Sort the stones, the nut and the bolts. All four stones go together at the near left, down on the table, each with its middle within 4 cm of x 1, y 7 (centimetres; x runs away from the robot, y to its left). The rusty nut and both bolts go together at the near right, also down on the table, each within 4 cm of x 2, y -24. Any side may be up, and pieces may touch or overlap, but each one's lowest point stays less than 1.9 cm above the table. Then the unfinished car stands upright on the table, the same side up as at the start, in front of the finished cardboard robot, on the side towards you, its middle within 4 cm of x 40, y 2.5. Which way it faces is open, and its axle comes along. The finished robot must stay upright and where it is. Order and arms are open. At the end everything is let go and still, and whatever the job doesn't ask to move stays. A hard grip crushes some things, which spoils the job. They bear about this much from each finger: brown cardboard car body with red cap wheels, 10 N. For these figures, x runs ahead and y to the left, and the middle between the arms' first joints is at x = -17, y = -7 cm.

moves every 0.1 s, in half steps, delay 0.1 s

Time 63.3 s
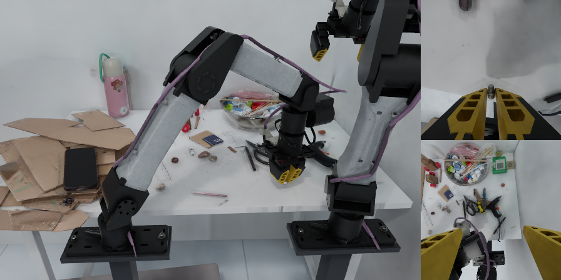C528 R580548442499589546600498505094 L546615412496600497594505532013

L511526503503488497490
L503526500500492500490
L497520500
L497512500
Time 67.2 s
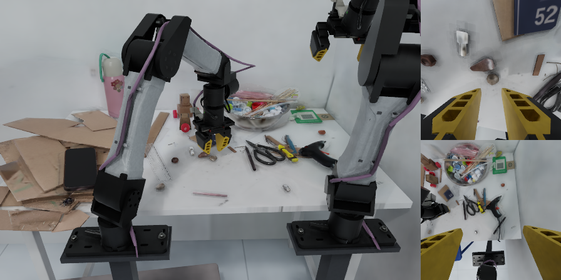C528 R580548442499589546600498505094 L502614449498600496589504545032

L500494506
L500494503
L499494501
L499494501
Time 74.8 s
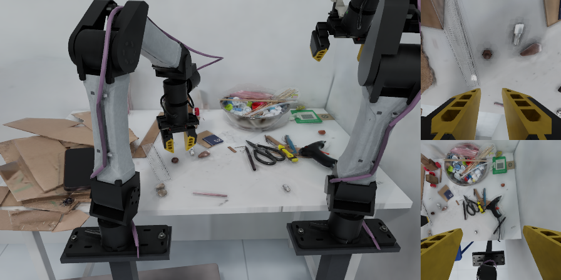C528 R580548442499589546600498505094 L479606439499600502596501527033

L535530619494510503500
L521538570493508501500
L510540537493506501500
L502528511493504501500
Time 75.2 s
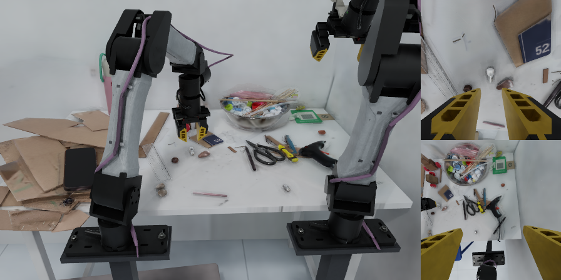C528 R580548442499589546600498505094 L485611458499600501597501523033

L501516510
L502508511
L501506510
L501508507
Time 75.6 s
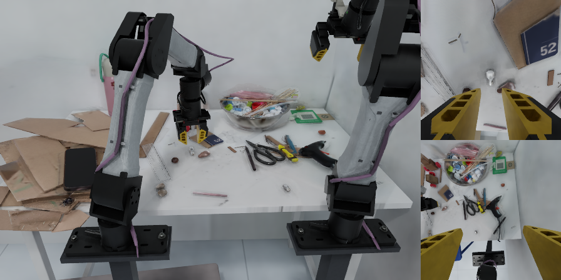C528 R580548442499589546600498505094 L485612458498600500598502521033

L501508507
L501508504
L501504501
hold
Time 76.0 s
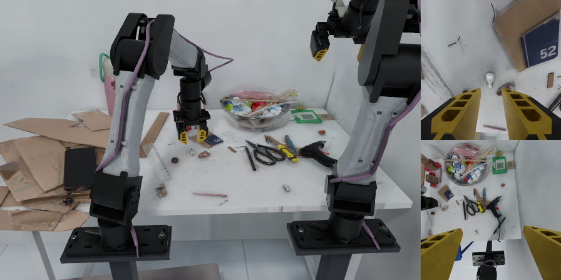C528 R580548442499589546600498505094 L485613459498600500598502521033

hold
hold
hold
hold
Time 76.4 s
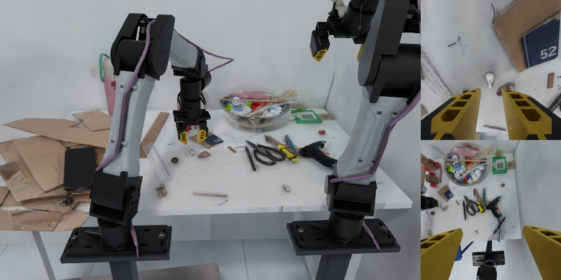C528 R580548442499589546600498505094 L485613459498600499598502521033

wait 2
L499516499500494500500
L499532499500488500500
L497542497500486500500
L497550494500484500500
L497542494500486500500
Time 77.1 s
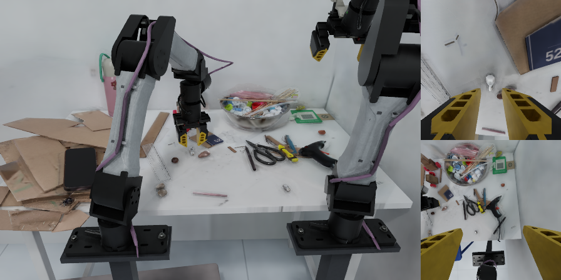C528 R580548442499589546600498505094 L485616459498600499597503524033

L500532497503488500500
L500522500503492500500
L499516499501494499500
L500512497
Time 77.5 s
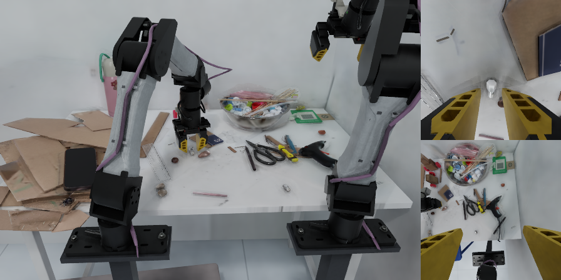C528 R580548442499589546600498505094 L485619459498600498596503528033

L499512496
L497512494
L499512493
L497510494
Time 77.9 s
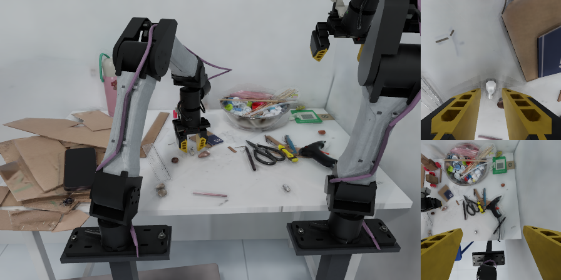C528 R580548442499589546600498505094 L485620459498600499596502528033

L500506497
hold
hold
hold
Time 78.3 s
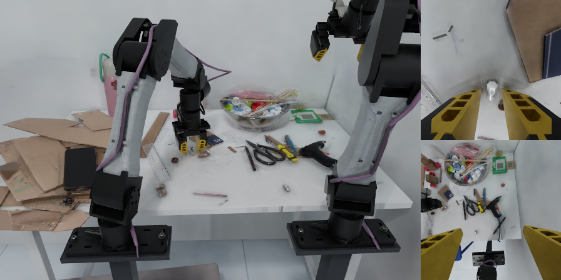C528 R580548442499589546600498505094 L485621458498600498595502530033

hold
hold
L499502499500500500466
L499502499500500500466
L500502500500500500486
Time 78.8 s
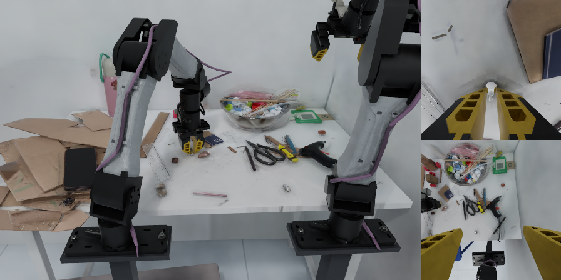C528 R580548442499589546600498505094 L485621458498600499595502530014

L500502500500500500487
L499502499500500500487
L499502499500500500487
L499476499
L500450500
L531426483501508501490
L560402467503516500490
L606400444504532499490
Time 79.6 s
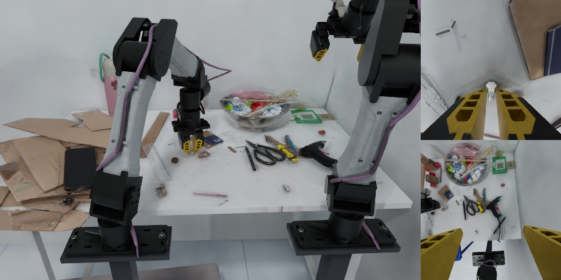C528 R580548442499589546600498505094 L485619457497600496596504529014

L641402426507544496490
L654420414507552496490
L653438410506552497490
L650452412504550496490
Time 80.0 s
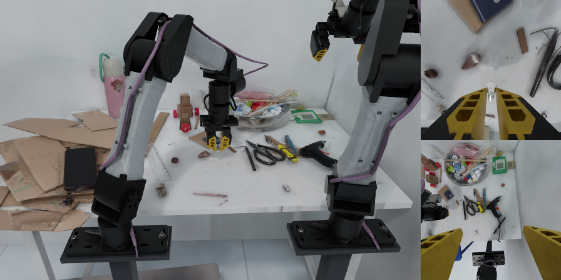C528 R580548442499589546600498505094 L507611444496600497600504504014

L651460417504548496490
L650480418503548497490
L647502412500550500490
L631520416499548501490
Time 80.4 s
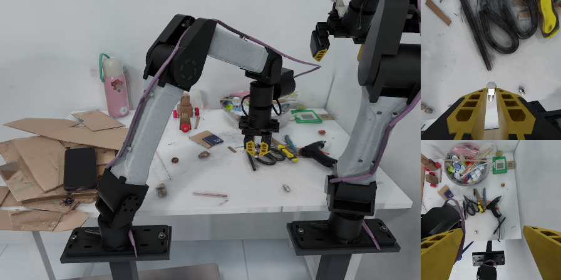C528 R580548442499589546600498505094 L532607430499600500597501476014

L620526424499546501490
L583532449500530500490
L554536470501518499490
L523532493501506499490
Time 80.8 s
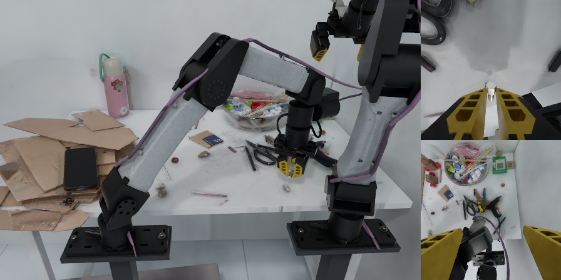C528 R580548442499589546600498505094 L549615417497600499589502455014

L515528505
L511524503
L507520502
L507512502
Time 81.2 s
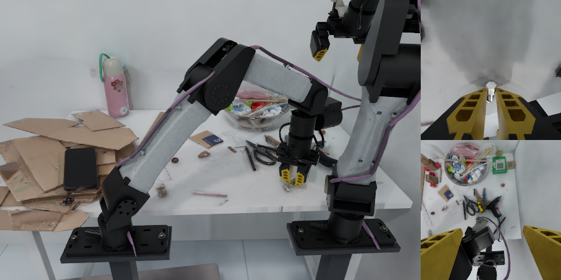C528 R580548442499589546600498505094 L550619417497600499589502454014

L508504503
L507500502
L507498502
L506498500
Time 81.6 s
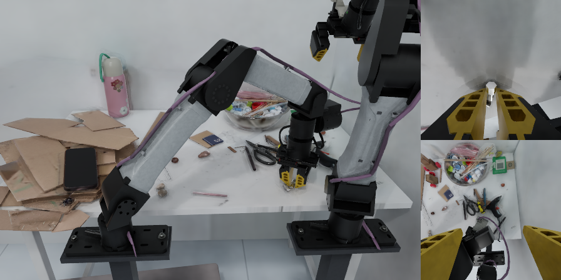C528 R580548442499589546600498505094 L551621417498600500589502454014

L504498499
L506498500
L504496502
L504496502
L504496502
L504496502
L503496503
L503498503
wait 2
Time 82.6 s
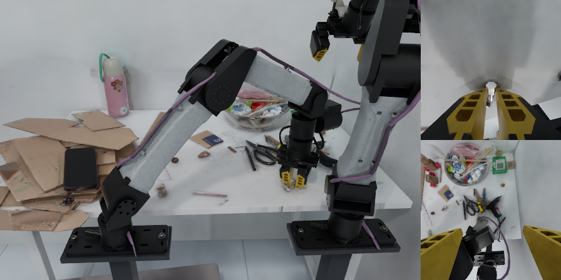C528 R580548442499589546600498505094 L551621417498600500589502454014

hold
hold
L499498501501500501514
L499498501501500501514
L496472501501500501512
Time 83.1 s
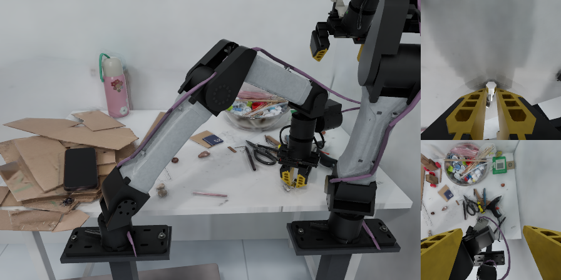C528 R580548442499589546600498505094 L551621417498600500589502454020

L493448501
L452428525500508500500
L410418549500516500500
L362424574499526501500
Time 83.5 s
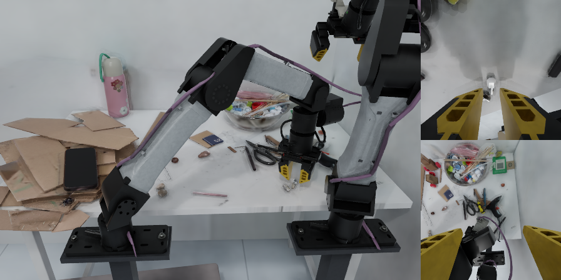C528 R580548442499589546600498505094 L550617419498600500588502452026

L337428594500532500500
L334450597501538499500
L339468587501546499500
L346486583503552497500
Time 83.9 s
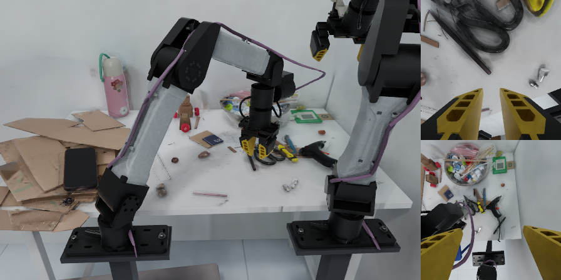C528 R580548442499589546600498505094 L524608435496600499583503444026

L349494586504554496500
L369502581506552495500
L388510572507552493500
L431514546507546493500
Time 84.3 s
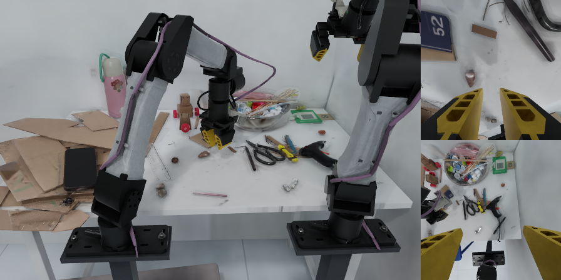C528 R580548442499589546600498505094 L501610449495600498573502432026

L463520525506538495500
L492512510506528495500
L503506503503518494500
L504504499502510496500
